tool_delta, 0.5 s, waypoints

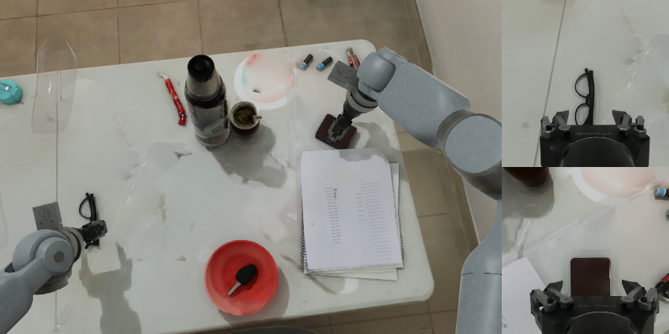R 217 1135 513, -14 99 8, 50 0 87, 93. L -381 1111 246, -9 92 39, 97 -1 23, 72. Camera 1182, 0 94 33, 100 0 0

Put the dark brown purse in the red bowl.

R499500536501500500460 L500500501500500501501
